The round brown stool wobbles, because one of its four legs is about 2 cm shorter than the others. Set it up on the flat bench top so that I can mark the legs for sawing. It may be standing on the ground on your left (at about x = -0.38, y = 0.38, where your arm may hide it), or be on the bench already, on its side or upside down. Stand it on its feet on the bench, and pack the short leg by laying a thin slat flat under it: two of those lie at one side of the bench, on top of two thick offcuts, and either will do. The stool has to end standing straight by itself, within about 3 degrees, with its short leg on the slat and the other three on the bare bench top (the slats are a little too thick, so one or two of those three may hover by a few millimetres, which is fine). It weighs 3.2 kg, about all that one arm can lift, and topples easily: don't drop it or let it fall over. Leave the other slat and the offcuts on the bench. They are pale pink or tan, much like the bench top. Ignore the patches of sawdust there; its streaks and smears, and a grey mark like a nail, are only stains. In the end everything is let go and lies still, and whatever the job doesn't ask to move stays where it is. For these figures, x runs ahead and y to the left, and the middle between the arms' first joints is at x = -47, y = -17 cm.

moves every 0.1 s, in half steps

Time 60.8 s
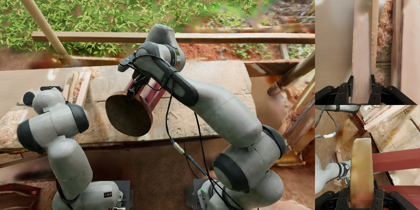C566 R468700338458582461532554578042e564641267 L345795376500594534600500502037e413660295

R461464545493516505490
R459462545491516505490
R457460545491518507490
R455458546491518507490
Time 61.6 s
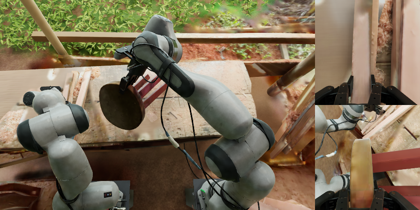C566 R461695348451579463540558571042e560645274 L345795376500594534600500502037e413660295

R442450555493524513490
R439448560493526513490
R439446564494528515490
R437444566496528517490
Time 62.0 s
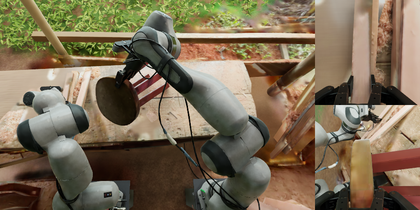C566 R457692353447577466545560566042e558647277 L345795376500594534600500502037e413660295

R439442566496530519490
R441438565496530519490
R443434565496530521490
R500500500500500500490
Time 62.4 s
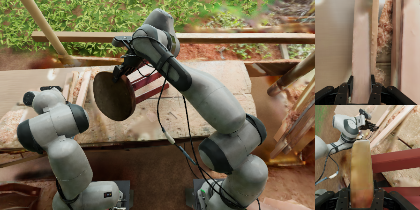C566 R453691359441576471550562561042e557648279 L345795376500594534600500502037e413660295

R500500500
R506508483
R505504489
R505502493e507492489
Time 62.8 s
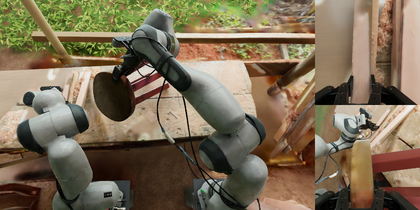C566 R453691358442576470549562562042e557648279 L345795376500594534600500502037e413660295

R505502495
R508500497
R508500497
R504496500500504500490
R502490502
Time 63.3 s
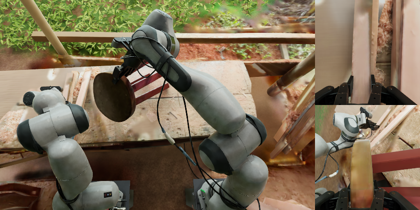C566 R454691358442576470549562562042e557648278 L345795376500594534600500502037e413660295

R497484508498506502490
R493478511496508502490
R490468515496510502490
R486458520495512505490
R481450524495514505490
R475442525495514505490
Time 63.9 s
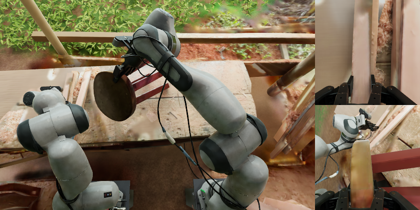C566 R454690359442576470550562561042e558648279 L345795376500594534600500502037e413660295

R469436526493514507490
R500500500500500500490
hold
R505510493
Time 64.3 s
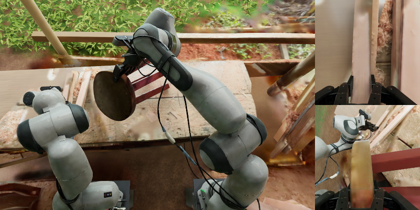C566 R454690359442576470550562560042e558648279 L345795376500594534600500502037e413660295

R505508495
R506508497
R504506502
R502506504
